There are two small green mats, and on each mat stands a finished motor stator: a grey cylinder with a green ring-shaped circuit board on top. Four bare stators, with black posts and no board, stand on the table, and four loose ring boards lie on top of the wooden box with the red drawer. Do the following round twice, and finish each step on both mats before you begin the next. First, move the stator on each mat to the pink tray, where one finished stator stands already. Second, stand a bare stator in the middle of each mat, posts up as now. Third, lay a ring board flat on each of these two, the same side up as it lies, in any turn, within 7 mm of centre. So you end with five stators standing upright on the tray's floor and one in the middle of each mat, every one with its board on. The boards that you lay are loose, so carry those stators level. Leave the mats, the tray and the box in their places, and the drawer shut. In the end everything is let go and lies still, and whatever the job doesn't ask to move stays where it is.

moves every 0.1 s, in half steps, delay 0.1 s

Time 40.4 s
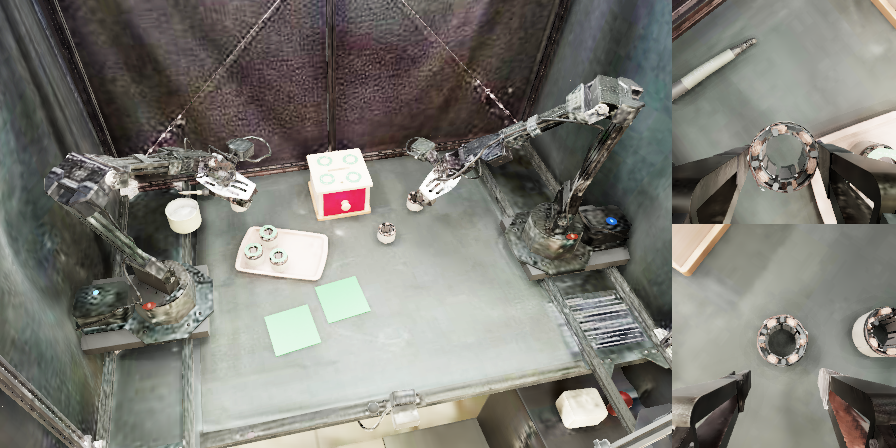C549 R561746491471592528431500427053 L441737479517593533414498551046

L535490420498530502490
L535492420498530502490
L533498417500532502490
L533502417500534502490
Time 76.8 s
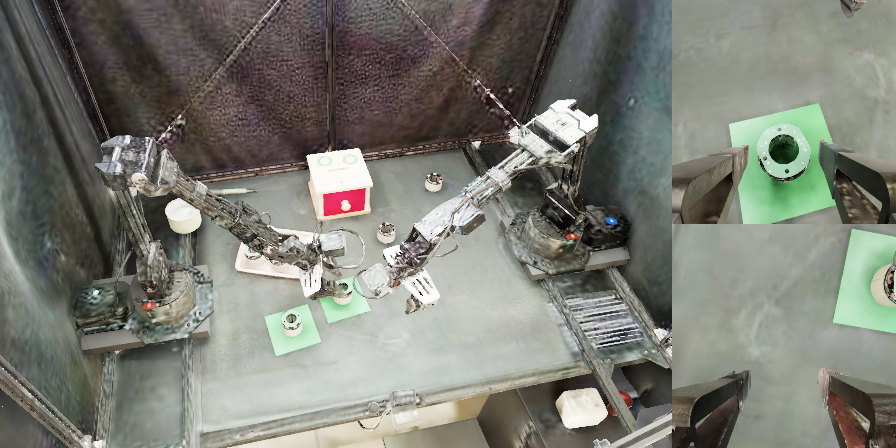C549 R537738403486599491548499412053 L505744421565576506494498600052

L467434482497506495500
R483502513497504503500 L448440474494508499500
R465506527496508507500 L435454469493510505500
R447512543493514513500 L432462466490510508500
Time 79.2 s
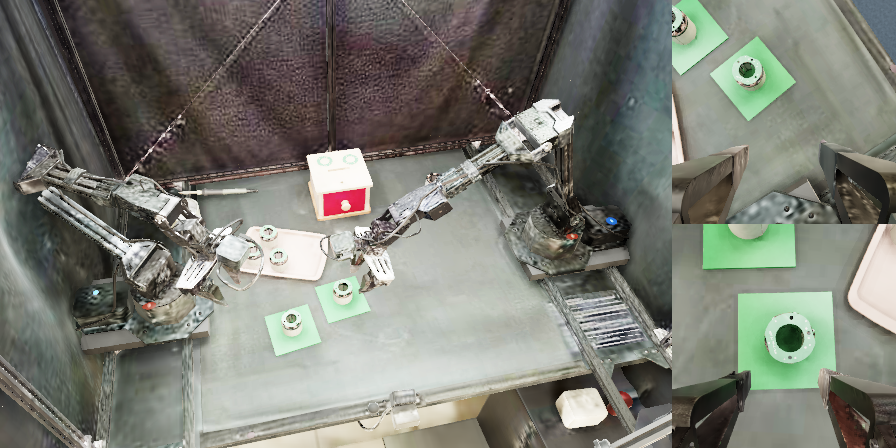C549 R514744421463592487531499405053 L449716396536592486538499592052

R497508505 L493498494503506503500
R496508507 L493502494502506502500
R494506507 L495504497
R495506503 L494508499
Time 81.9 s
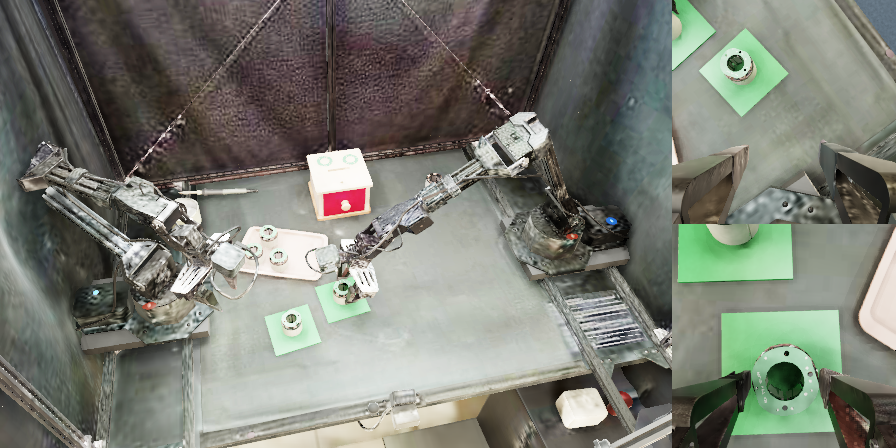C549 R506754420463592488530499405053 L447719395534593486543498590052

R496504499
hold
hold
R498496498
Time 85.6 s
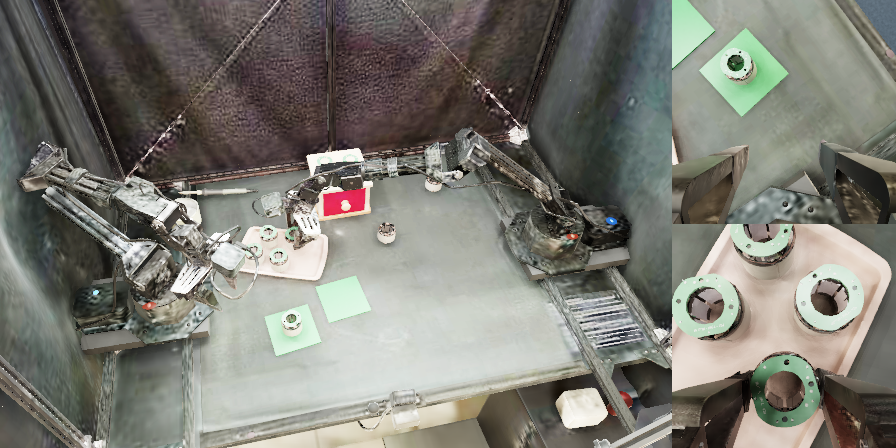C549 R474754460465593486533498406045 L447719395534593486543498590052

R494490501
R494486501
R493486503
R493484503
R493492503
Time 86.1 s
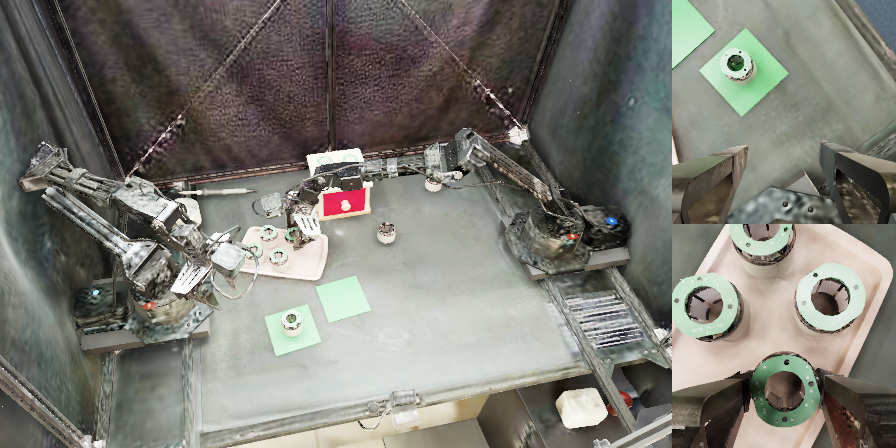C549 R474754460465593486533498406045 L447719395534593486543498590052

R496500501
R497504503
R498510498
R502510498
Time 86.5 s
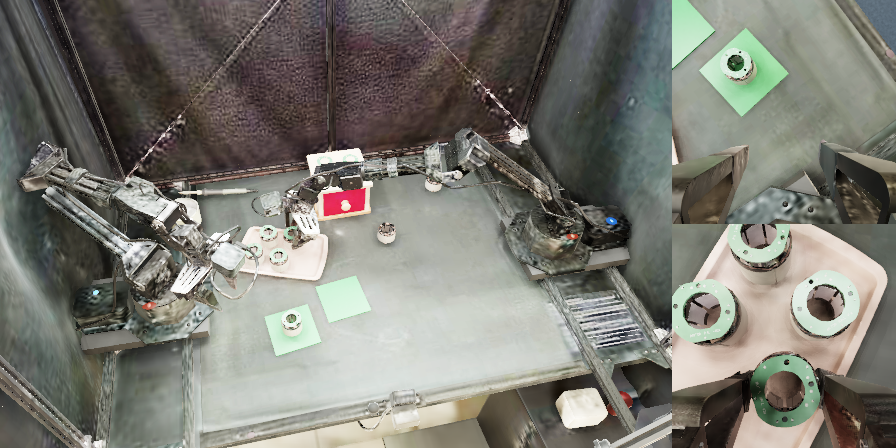C549 R473754460463592486533498406045 L447719395534593486543498590052

R502508498
R503506497
R504508499
R505508497
R504504499
R504508499
R502506498
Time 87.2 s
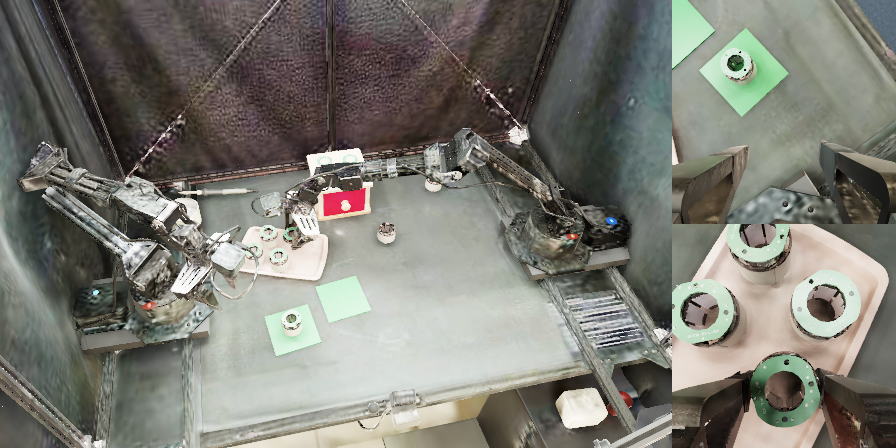C549 R473755460463592486533498406045 L447719395534593486543498590052

hold
hold
hold
R502504500
hold
hold
R502504498
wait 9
R500502498500500500514
R500500498500500500508
R500498498500500500506
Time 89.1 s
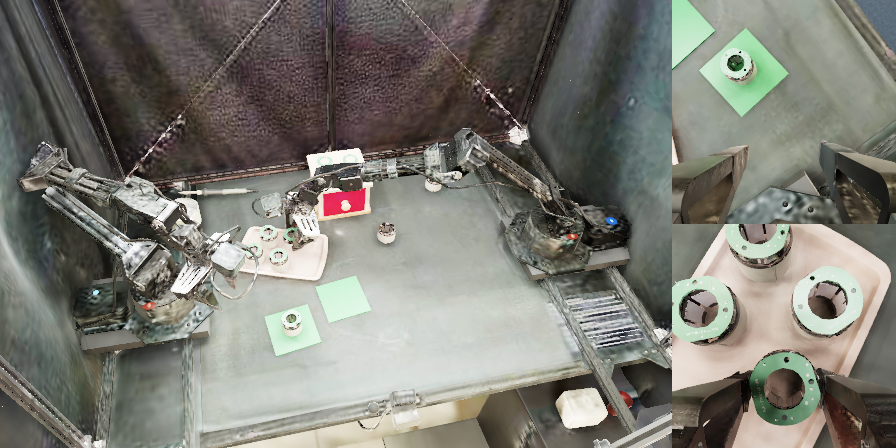C549 R473755460464592486533498406049 L447719395534593486543498590052

R498496500
R498496500
R498496502
R496476499
R489450502
R485424501
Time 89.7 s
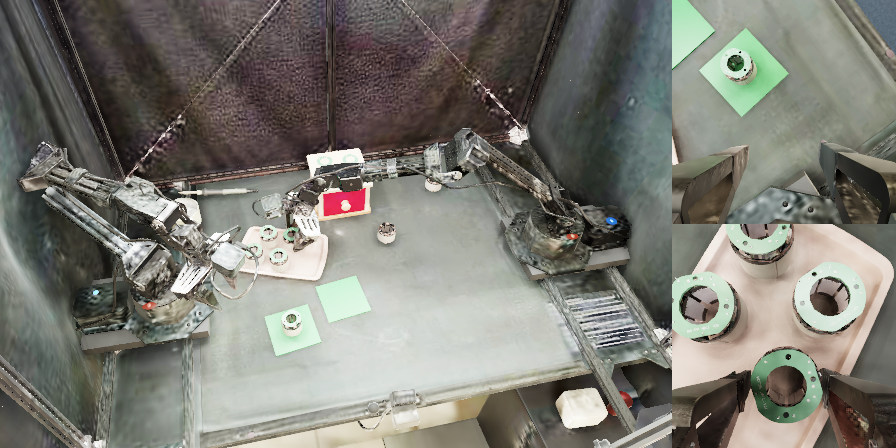C549 R474755460465592485533498406052 L447719395534593486543498590052

R482410500
R489416477501498506500
R498436454500498508500
R503446431499498514500
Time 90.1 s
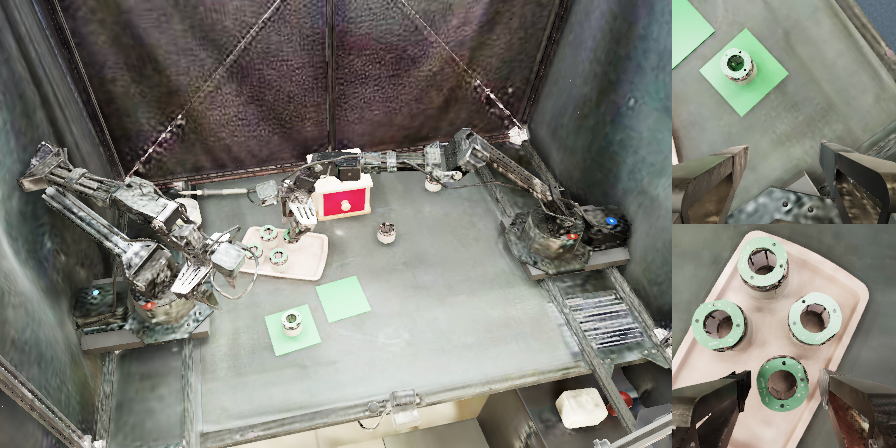C549 R472745460465592486533498406052 L447719395534593486543498590052

R509450408498496518500
R512464402498496518500
R513470407496498520500
R514474409496500520500
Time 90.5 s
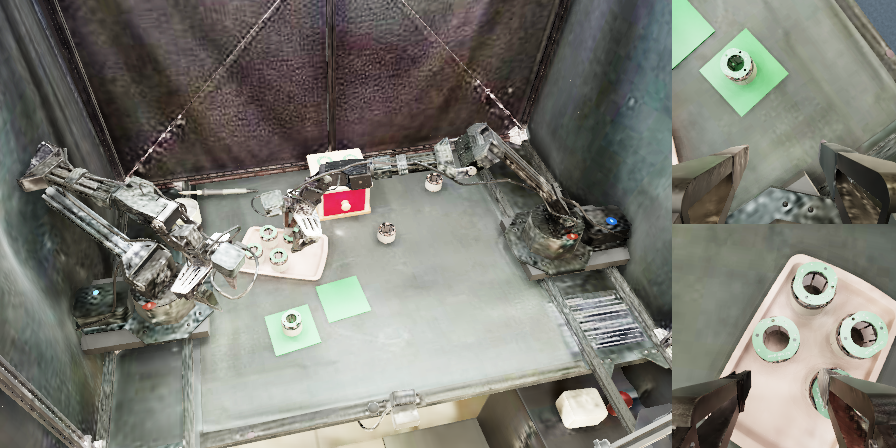C549 R474741446458589484534500406052 L447719395534593486543498590052

R514474411495500521500
R516476409493500521500
R516476409493500521500
R514476409493500521500
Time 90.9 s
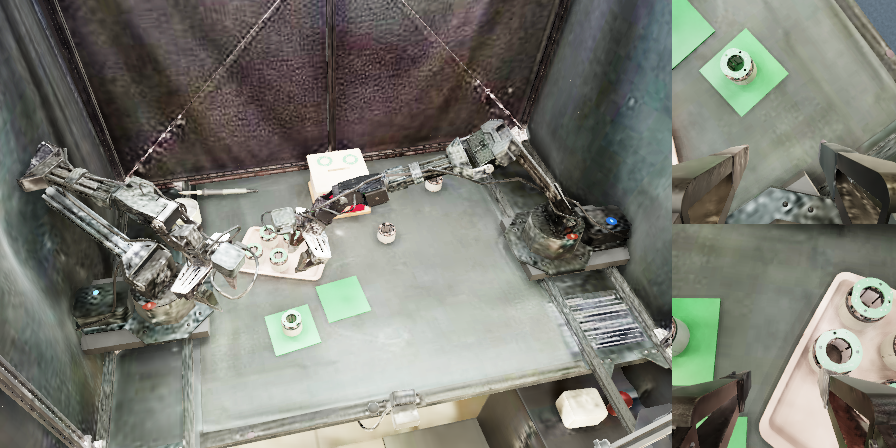C549 R477741432449584482534500406052 L447719395534593486543498590052

R516478409493500521500
R516480409494498519500
R515480415494498519500
R510482439497498514500
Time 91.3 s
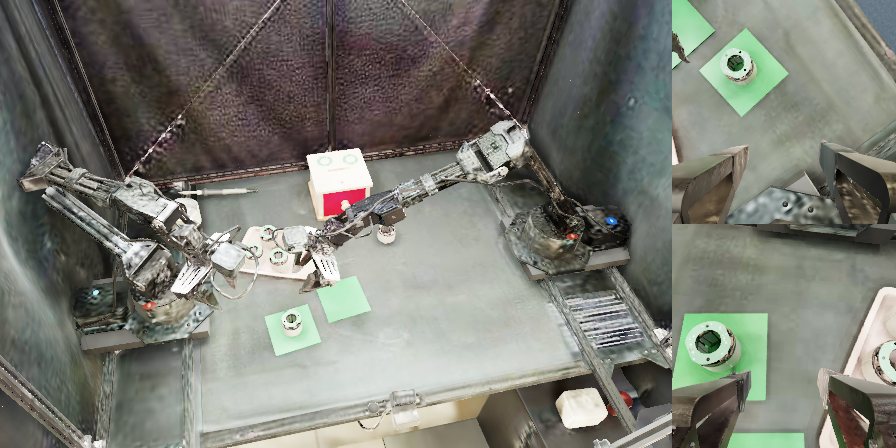C549 R480741417441578479533499406052 L447719395534593486543498590052

R509484451497496512500
R506484456498498510500
R504482464496498507500
R506486462498496508500
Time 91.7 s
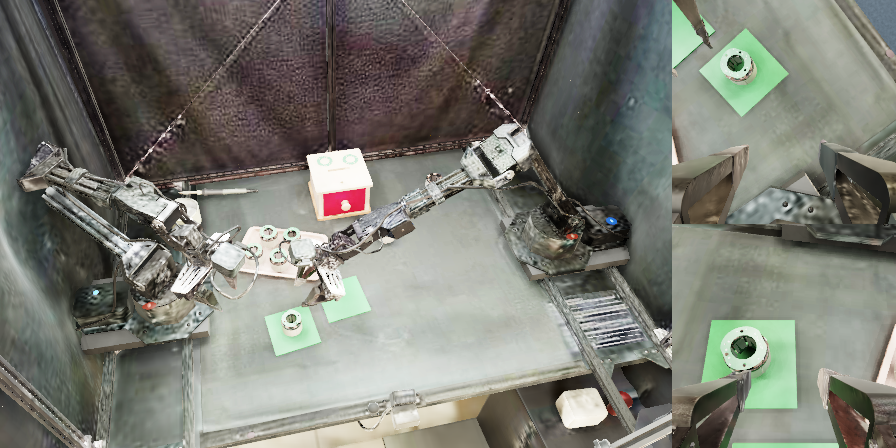C549 R481742410438575478533500406052 L447719395534593486543498590052

R506490464498496508500
R505490470499498506500
R506492473
R505498477499498504500
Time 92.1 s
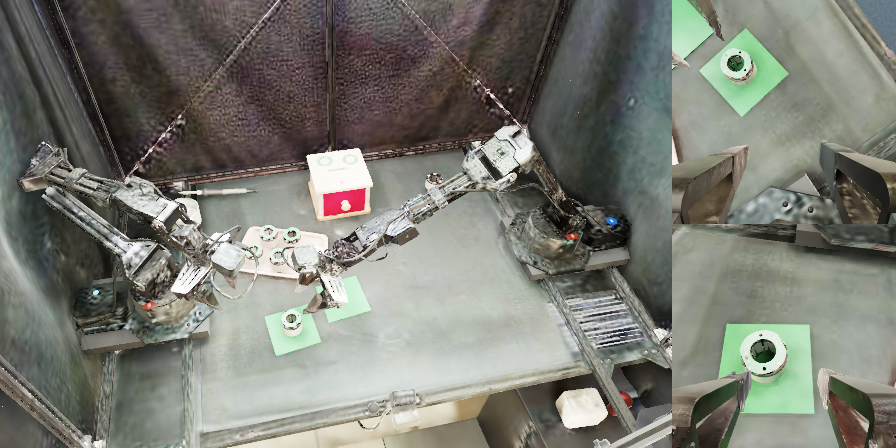C549 R482742406436573477534500406052 L447719395534593486543498590052

R502496480
R502498480
R504502480
R504508484
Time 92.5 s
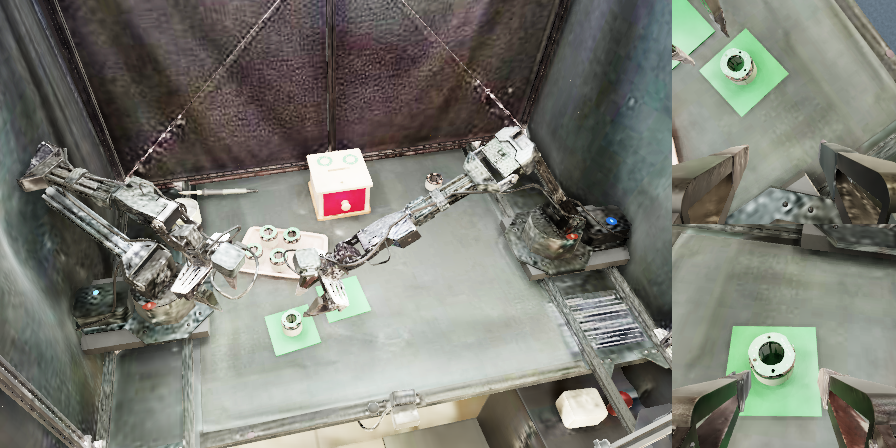C549 R482742404435572476534500406052 L447719395534593486543498590052

R505512487
R505516485
R505520487
R505520489
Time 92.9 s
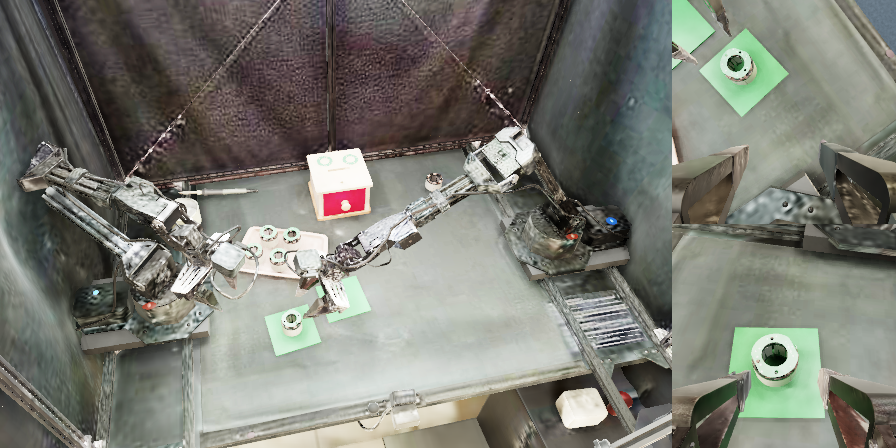C549 R482742403435572476534500406052 L447719395534593486543498590052

R505514489
R505510489
R504510491
R505510489
R505510489
R504510491
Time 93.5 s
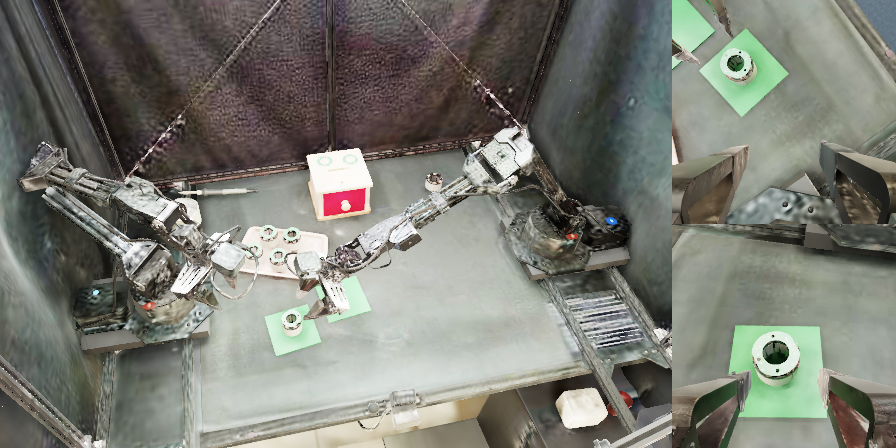C549 R483743403435572476535500406052 L447719395534593486543498590052

R501504494
hold
hold
hold
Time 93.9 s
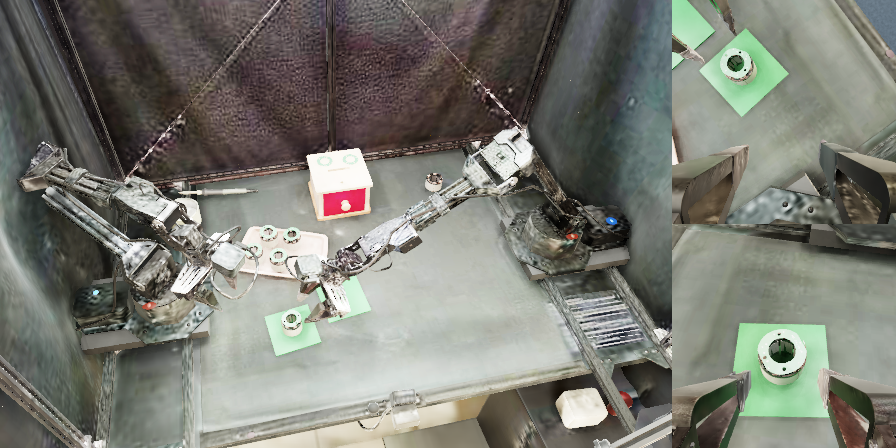C549 R483744402435572476535500406052 L447719395534593486543498590052

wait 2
R487514493498498500500
R476530488
R466536488
R461534489
R465526492
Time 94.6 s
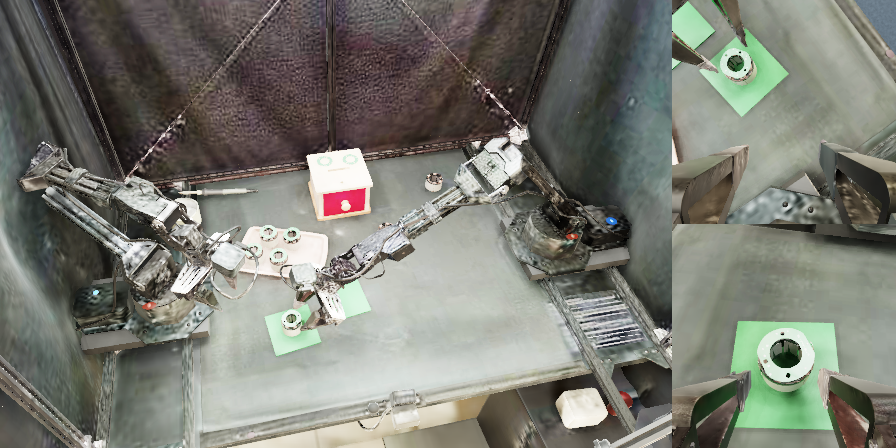C549 R480751400436573475536499407052 L447719395534593486543498590052

R470516495
R478506497
R484502500
R490494500
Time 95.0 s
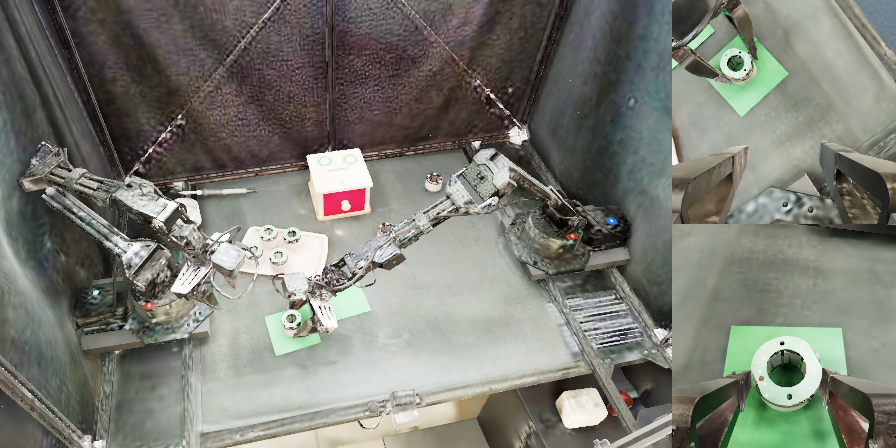C549 R476755399436573475536499407052 L447719395534593486543498590052

R491490502
R491490504
R493490505
R493488503
R493488503
R493490503502500502480
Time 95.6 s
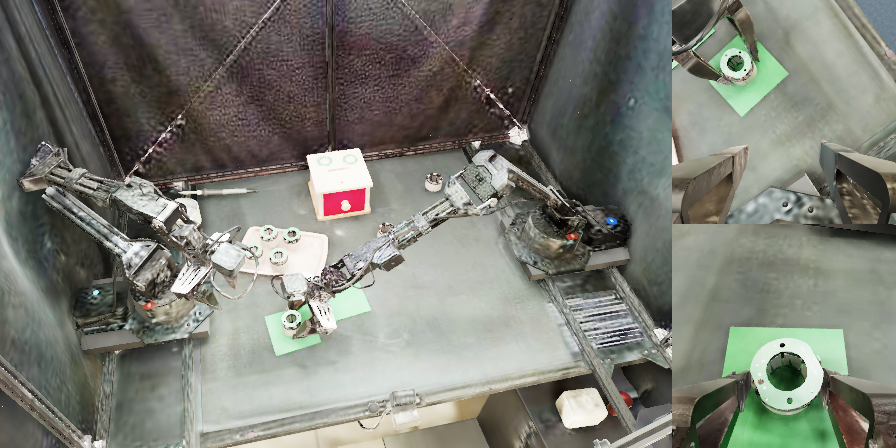C549 R476756398436573475536499407052 L447719395534593486543498590052

R495492503500500502480
R498494502500500502487
R498496502500500502487
R498494502500500502487
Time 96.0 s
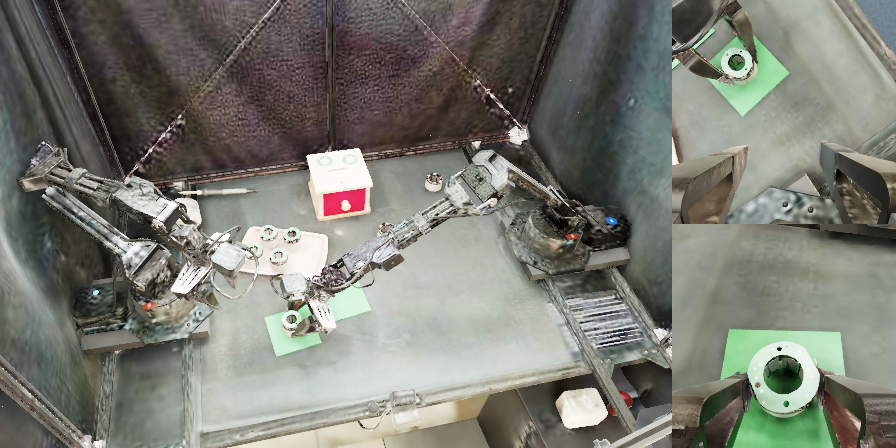C549 R475755398436573474536499407046 L447719395534593486543498590052

R498494502
R498494502
R499474504500502500490
R500454510
R502432529500516502490
R499414549499528504490
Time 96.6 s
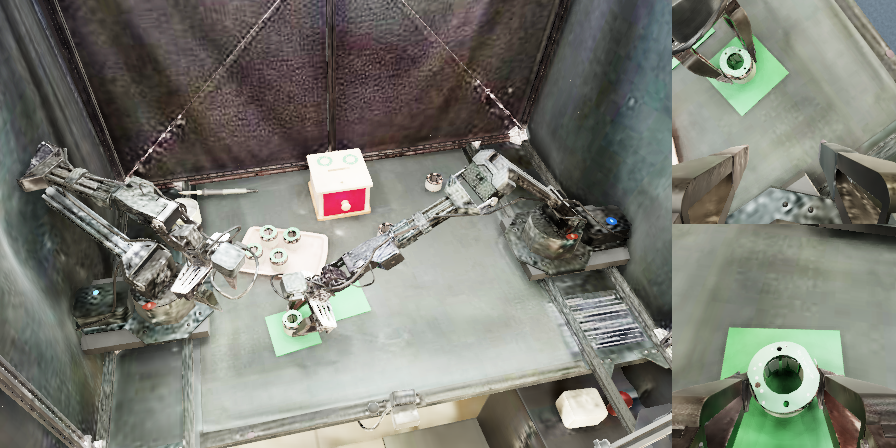C549 R476754399437574476535499406046 L447719395534593486543498590052

R501420570501536506490
R507436579503538505490
R505446585503542503490
R507450588505542503490
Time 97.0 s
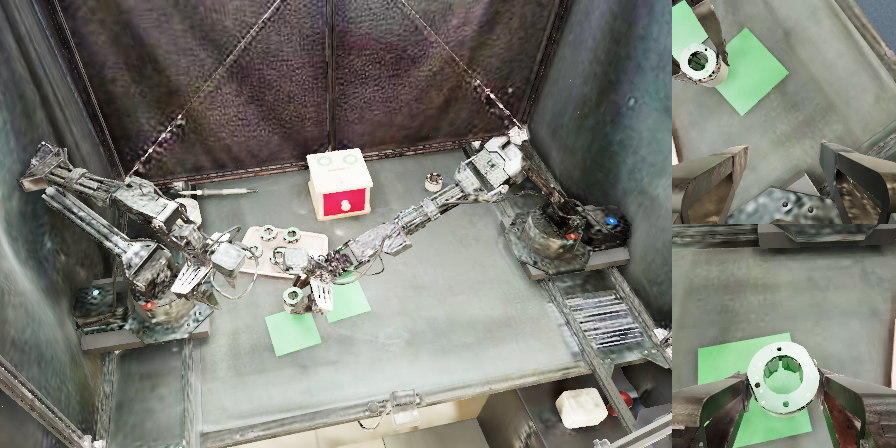C549 R476745409432573490512498401046 L447719395534593486543498590052

R507456586505544503490
R508460584505544503490
R508462582503544503490
R508462584503546503490
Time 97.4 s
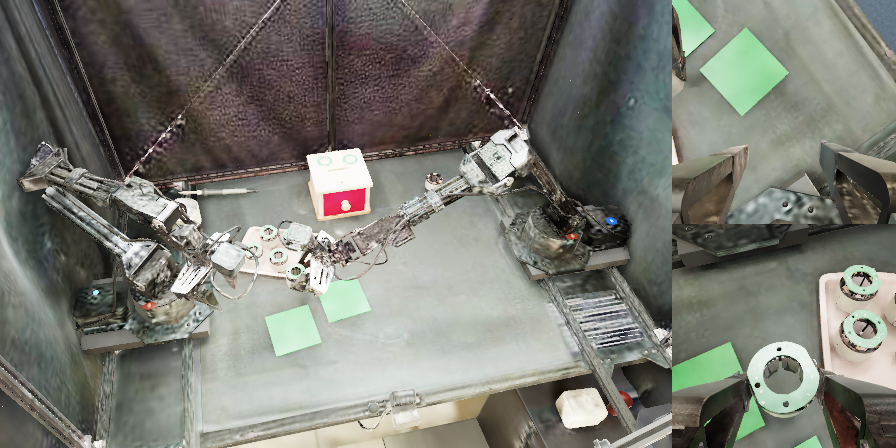C549 R477741423432573510484499401046 L447719395534593486543498590052

R511474587504546501490
R509482588503546503490
R504502575503544505490
R503522566503540503490
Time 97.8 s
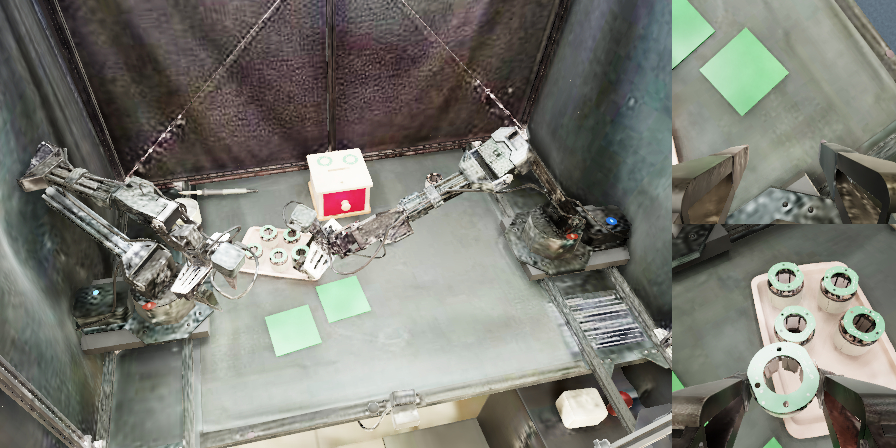C549 R479739436438573529457499410046 L447719395534593486543498590052

R502528544504526501490
R502538527504518499490
R499540520504516499490
R501532515504512499490
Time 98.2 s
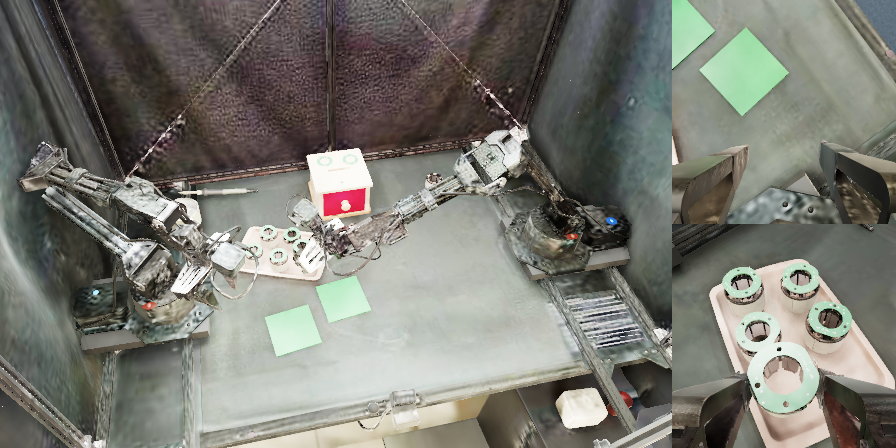C549 R479744442442572538443498418046 L447719395534593486543498590052

R501530513504510499490
R498528508504508501490
R499522506504506499490
R499520504
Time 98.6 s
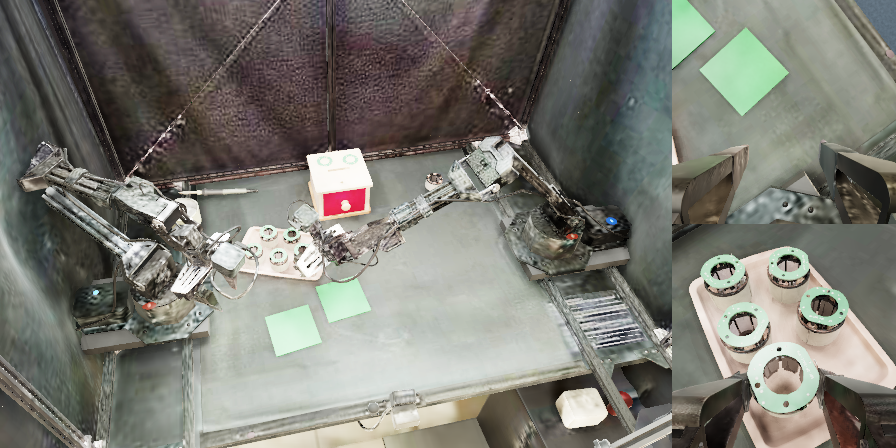C549 R479749444444572542439499421046 L447719395534593486543498590052

R499518504
R501514504
R500512502
R499516504
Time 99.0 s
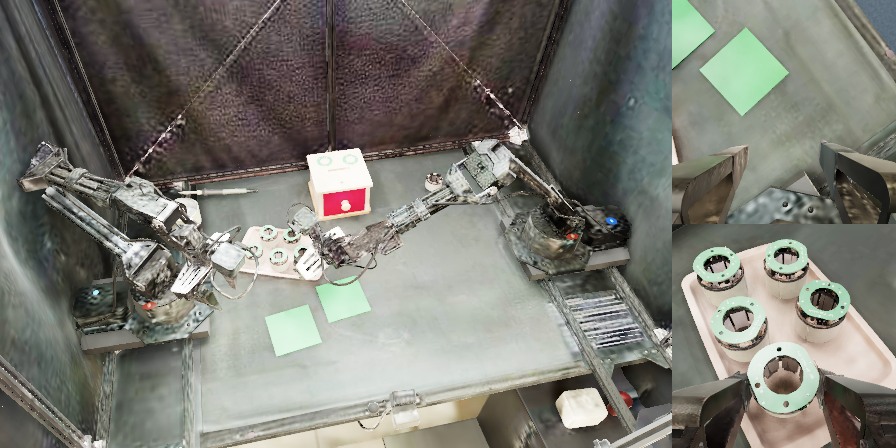C549 R479751444445572543438499422046 L447719395534593486543498590052

R502518502
R502516502
R500514502
R502518502
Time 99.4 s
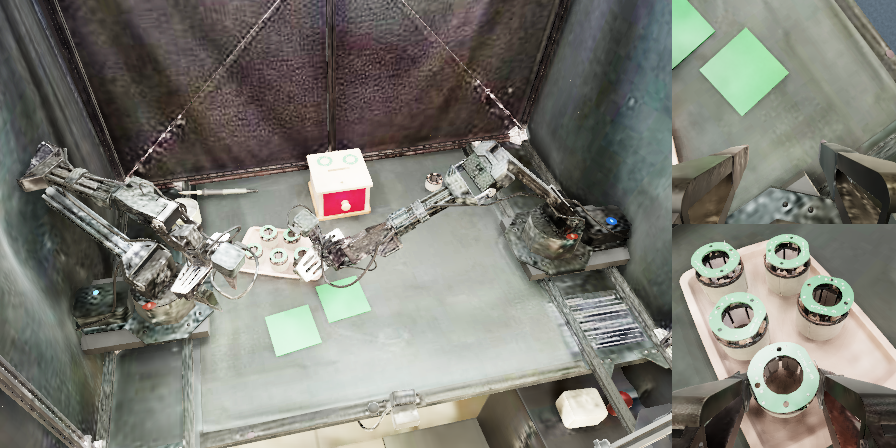C549 R479753444445572543438499422046 L447719395534593486543498590052

R503514503
R502508502
R502506502
R502504502
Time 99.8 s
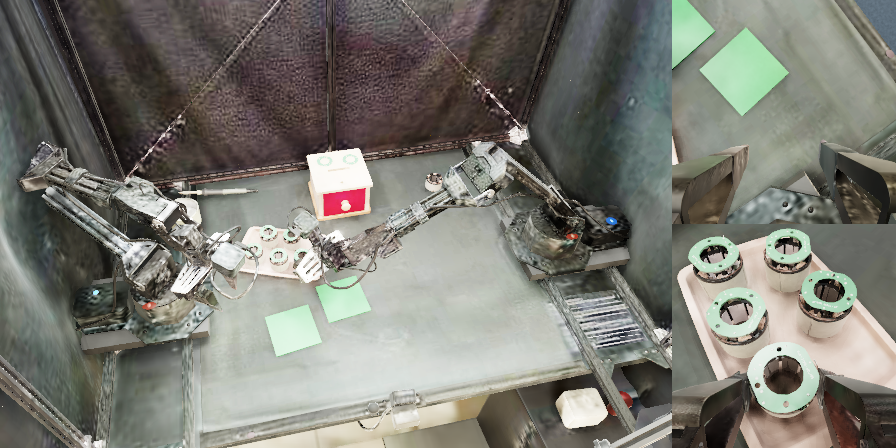C549 R479754444445572543438499421046 L447719395534593486543498590052

R503506503
R502504502
R503506505
R502506502
hold
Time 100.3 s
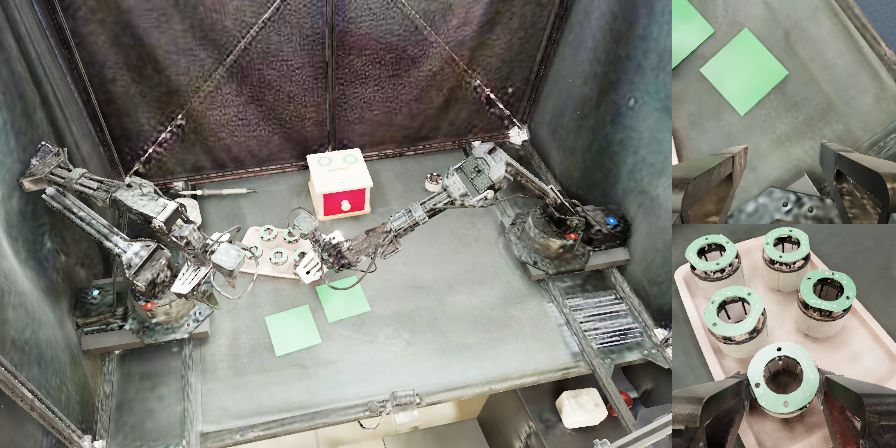C549 R479755445445571544438500422046 L447719395534593486543498590052

hold
R503504503500500500514
R502502500500500500508
R502502500500500500506
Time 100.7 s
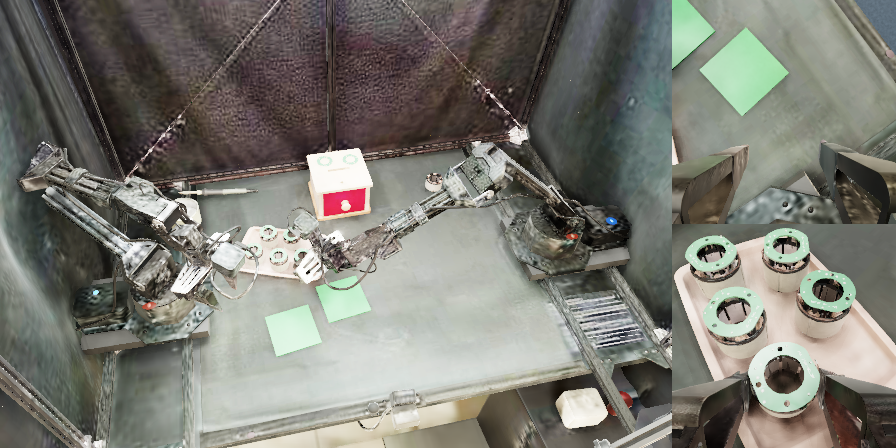C549 R479755445445571544438500422049 L447719395534593486543498590052

R502504498
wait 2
R498482500 L510502508500492500500
R495462497 L521504517500484500500
R489434495 L542508534500470500500
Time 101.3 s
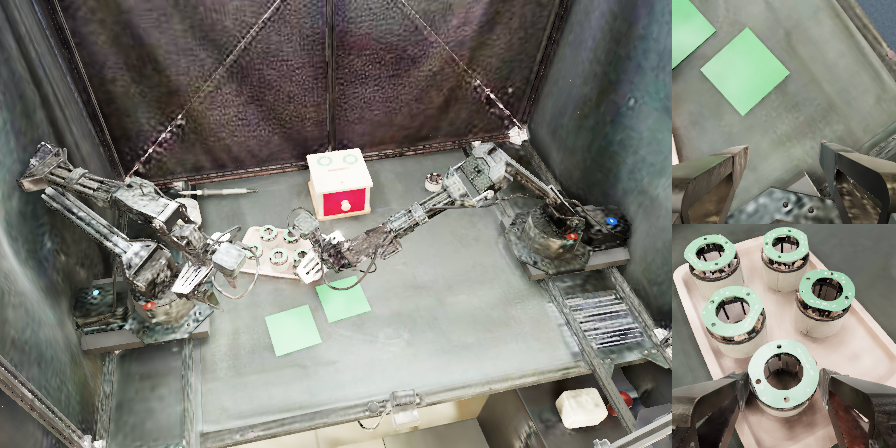C549 R479755445446572544438501422052 L447719395534593486541498591052

R481404494 L555512547500460498500
R500402508 L564512553500456498500
R520408521497498503500 L566512554500458498500
R543436534 L566512554500460498500
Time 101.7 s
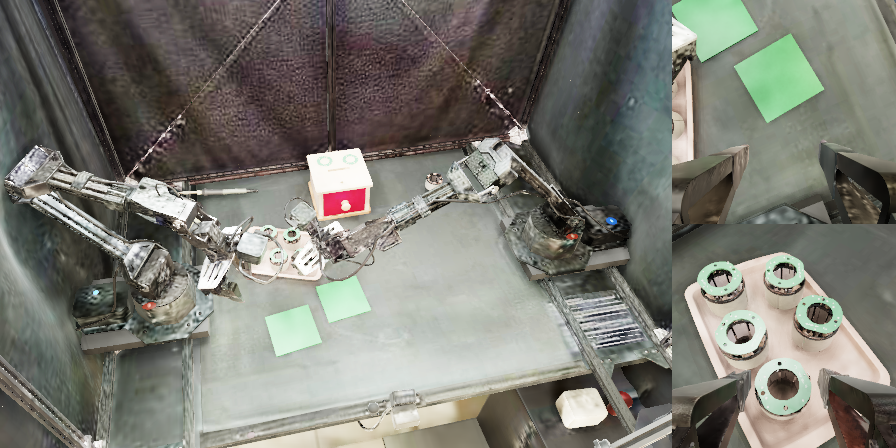C549 R479745445447572544438502422052 L456722403536593495519498598052

R557456548496498499500 L566512554500464498500
R563474555497498497500 L565512556500466498500
R566480554497496497500 L565510556501468496500
R566482552497496497500 L565510558501470496500
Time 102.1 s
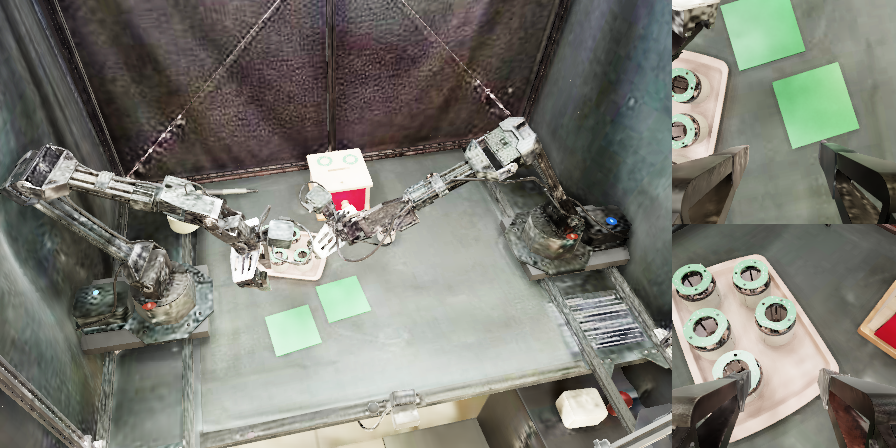C549 R490741452448574542440503420052 L467725412535594503497498600052

R568484552497496495500 L565508556501472496500
R567488550497494495500 L565508556501472496500
R567492550497494495500 L568506554501474496500
R569492550495494495500 L565506556501476496500
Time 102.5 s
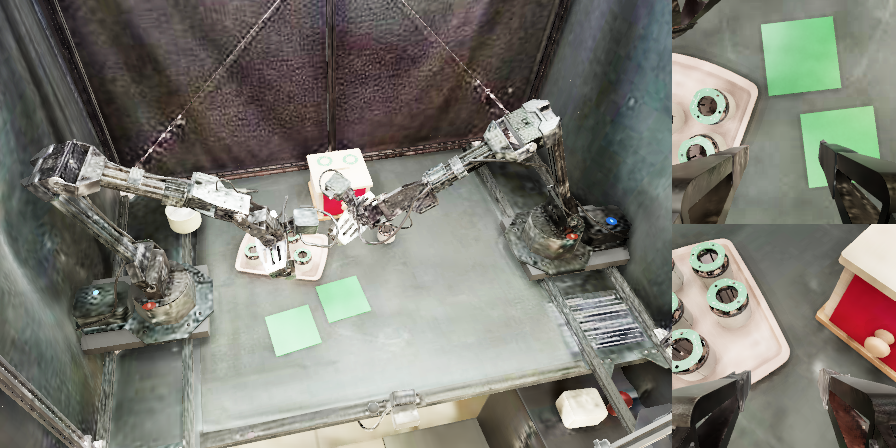C549 R502740460450577539442504418052 L479728422534594509480498598052

R571496551495494493500 L565506556501476496500
R569496550495496493500 L565508556501478496500
R569498550495496493500 L565506556501480496500
R571500549494496492500 L565504558501480496500
